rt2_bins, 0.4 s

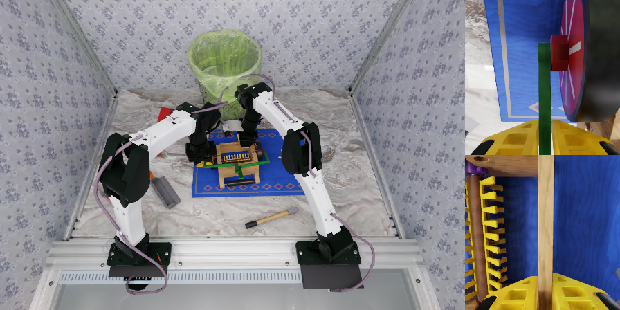R 398 -36 63, -21 25 -95, 98 12 -18, 8. L 295 102 92, -11 -6 -99, 11 -99 5, 8. Camera -112 -2 853, 50 0 -87, 0 -100 -1

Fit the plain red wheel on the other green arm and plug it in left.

0 128 127 128 128 128 128 255 128 127 128 128 128 127 255
